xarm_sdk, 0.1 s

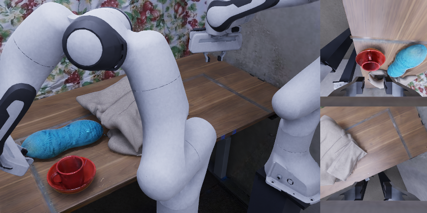R 380 -219 329, 0 0 -100, -42 -91 0, 36. L 401 523 191, 7 -70 -71, 100 5 4, 34. Camera -455 628 856, 69 -49 -54, -58 -82 0
right.set_servo_cartesian([380.3, -219.0, 328.5, -180.0, -0.3, -24.8])
right.set_gripper_position(393)
left.set_servo_cartesian([400.8, 523.0, 191.5, 176.6, 44.4, 90.5])
left.set_gripper_position(373)

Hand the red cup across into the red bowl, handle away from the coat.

right.set_servo_cartesian([380.3, -219.0, 328.5, -180.0, -0.2, -24.8])
right.set_gripper_position(391)
left.set_servo_cartesian([393.0, 521.5, 195.5, 180.0, 44.3, 92.9])
left.set_gripper_position(385)
